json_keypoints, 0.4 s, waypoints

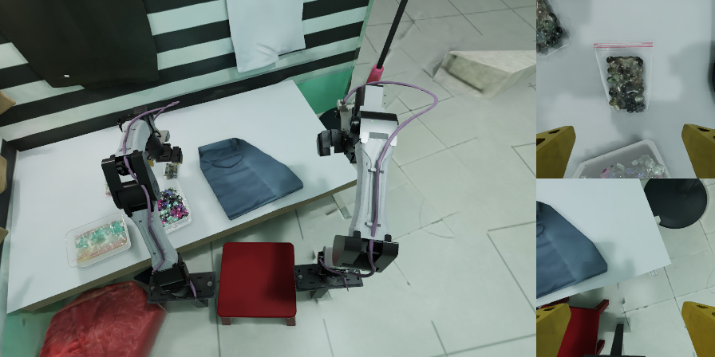R 278 -269 317, 50 2 -86, 3 -100 0, 94. L 426 310 87, 11 -1 -99, 0 -100 1, 87. Camera -200 -38 949, 52 -3 -85, -7 -100 -1
{"right": {"points": [217.7, -271.6, 420.9, 276.1, -212.3, 317.2, 280.0, -326.7, 317.2]}, "left": {"points": [413.7, 310.3, 206.0, 426.3, 256.0, 87.0, 426.4, 363.2, 86.3]}}

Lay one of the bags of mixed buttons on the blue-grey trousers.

{"left": {"points": [431.4, 311.2, 128.2, 440.8, 257.4, 8.8, 440.8, 363.8, 8.3]}}
